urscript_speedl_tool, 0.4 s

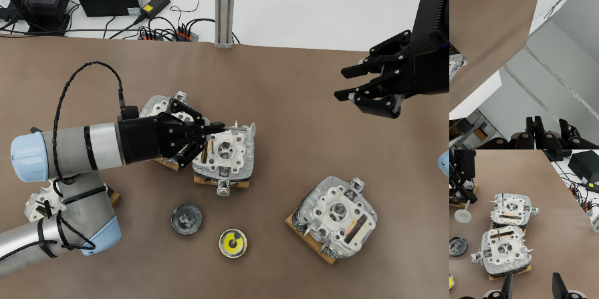R 214 392 292, -57 76 32, 37 -11 92, 43. L 0 480 253, 94 19 29, -7 -71 70, 6. Camera 846, 3 92 40, 100 -3 0

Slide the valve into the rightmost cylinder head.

speedl(in_tool([0.070, -0.131, 0.079, 0.13, 0.08, -0.11]), a=5) # right
rq_move(128) # right
speedl(in_tool([-0.001, 0.000, 0.000, 0.00, 0.00, 0.00]), a=5) # left
rq_move(255) # left
